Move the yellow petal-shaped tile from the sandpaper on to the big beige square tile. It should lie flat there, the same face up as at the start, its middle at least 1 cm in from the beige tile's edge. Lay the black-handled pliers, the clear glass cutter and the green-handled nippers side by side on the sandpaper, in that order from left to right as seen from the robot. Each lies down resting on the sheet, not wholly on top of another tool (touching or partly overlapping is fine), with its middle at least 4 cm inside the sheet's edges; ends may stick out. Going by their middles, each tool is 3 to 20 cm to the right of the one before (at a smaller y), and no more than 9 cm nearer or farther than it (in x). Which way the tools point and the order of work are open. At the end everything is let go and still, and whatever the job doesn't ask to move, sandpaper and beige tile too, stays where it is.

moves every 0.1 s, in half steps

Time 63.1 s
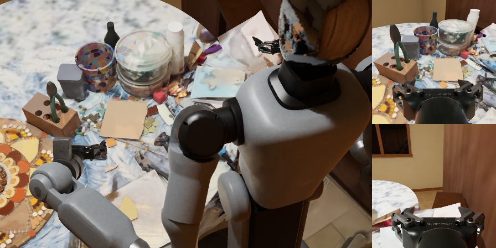C556 R572804556457526586590504544102e639798407 L434807444512556582599497488102e495773328

L511510478491504503483
L522522457481508507483
L535534429468514509488
L547544412461518511500e484400432
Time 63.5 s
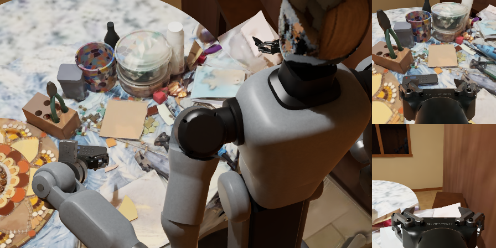C556 R572804556457526586590504544102e639798407 L439813432514569571598499482086e494765322

L552546403458522514500e482384431
L556550398454522513500
L555548400454522513500
L559548401457522511500
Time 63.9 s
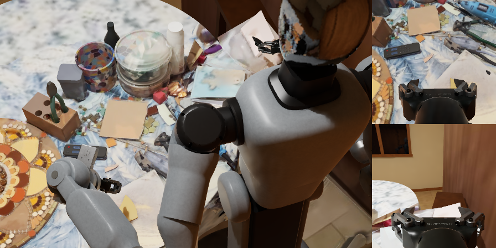C556 R572804556457526586590504544102e639798407 L448822410514590542595500468086e492744311

L553542412462520509500e484412476
L547536425466518508500e478422484
L535528442474514509500
L531520455482510505500
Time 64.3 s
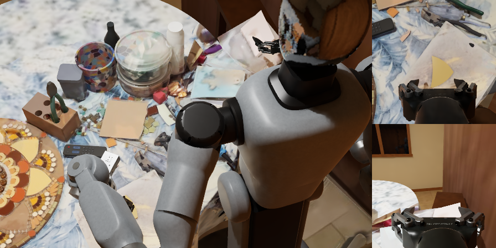C556 R572804556457526586590504544102e639798407 L455828395512597520591498458086e489731308

L516510478489506503500
L506504494
hold
hold
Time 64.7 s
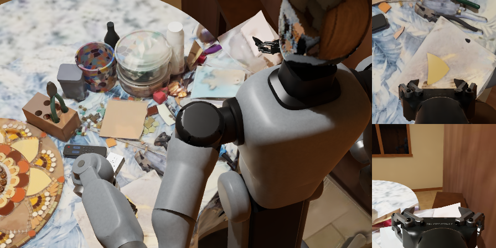C556 R572804556457526586590504544102e639798407 L457829393511598517590497457086e487730308

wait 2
L512518514
L523536528
L524548531
L517554520500502500500
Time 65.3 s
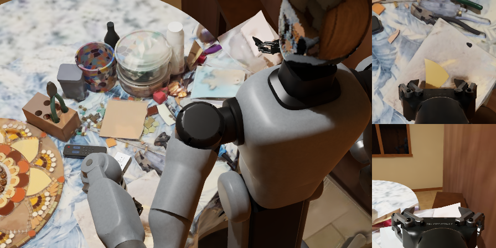C556 R572804556457526586590504544102e639798407 L460836398511598516590497456086e484734310

L508546507
L503534503e508534507
L497516501e511526504
L501504503
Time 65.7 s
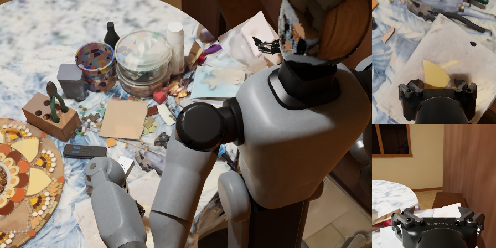C556 R572804556457526586590504544102e639798407 L461842398510598516590498456086e484739311

hold
hold
L500502500501500498471
L498502499501500498471
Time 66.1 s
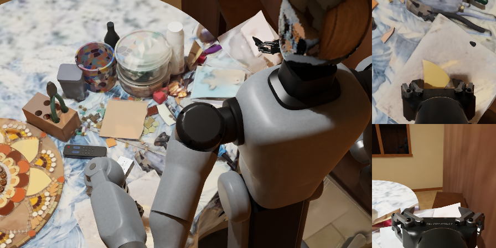C556 R572804556457526586590504544102e639798407 L461842398511598516590497456074e484739311

L499500497500500500479
L500500500500500500488
L500500500500500500488
L500500500500500500488e506506500
L500476500
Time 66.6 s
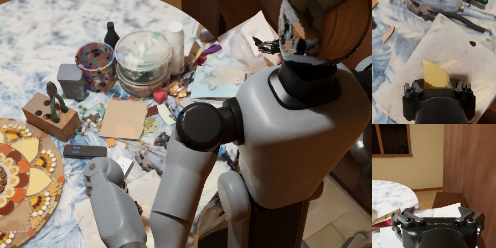C556 R572804556457526586590504544102e639798407 L461841398511598516590497456070e484739311

L499450502
L497442535500520500490
L498446566500538500490
L491466596502550501490
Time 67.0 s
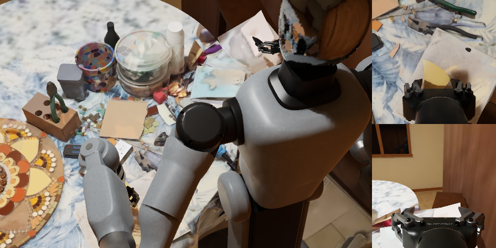C556 R572804556457526586590504544102e639798407 L460831407514598513581496441070e472736317

L493488603502554501490
L489500601500554500490
L490502598500552500490
L487502599499552502490
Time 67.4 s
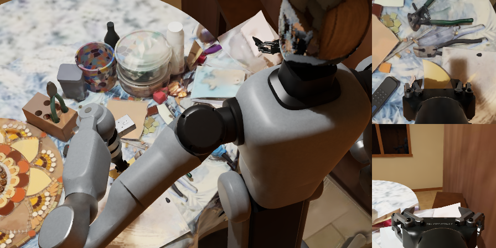C556 R572804556457526586590504544102e639798407 L457830429519598508551497414070e445733339

L487502599499552502490e388430647
L483500600499552502490e399392667
L480502596497552501490
L475502597499552502490
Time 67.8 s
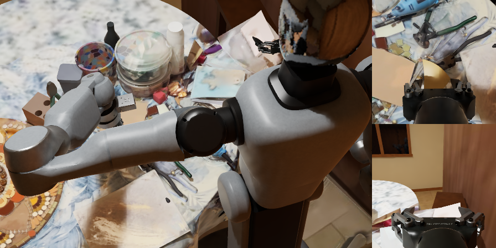C556 R572804556457526586590504544102e639798407 L456830452521598501514498401070e427712375

L472504596499552504490
L479506594497550503490
L481502601499550504490
L481504601501548503490
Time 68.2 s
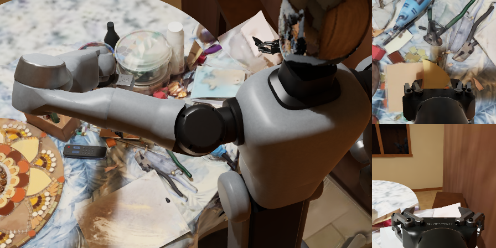C556 R572804556457526586590504544102e639798407 L453830473519598492476497403070e428697409

L481506599501548503490
L481520567499528502490
L487532542501508503490
L490524512
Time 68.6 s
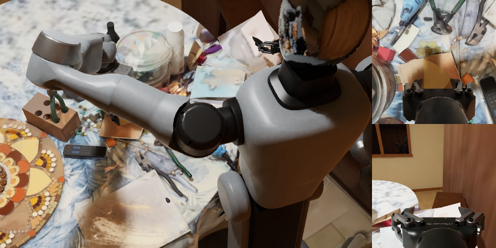C556 R572804556457526586590504544102e639798407 L451835485517598490460497408070e432697424

L496506505
L496498505
hold
hold
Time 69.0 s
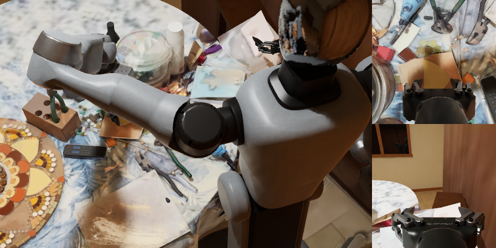C556 R572804556457526586590504544102e639798407 L451835485517598490460497408070e433698425

hold
L500514500
L500528500
L499530497
L498522499
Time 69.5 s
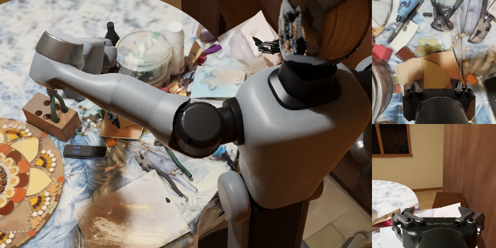C556 R572804556457526586590504544102e639798407 L450840486516598490460497408070e433700427

L499510502500500500514
L500504500498500499513
L500502500500500500510
hold
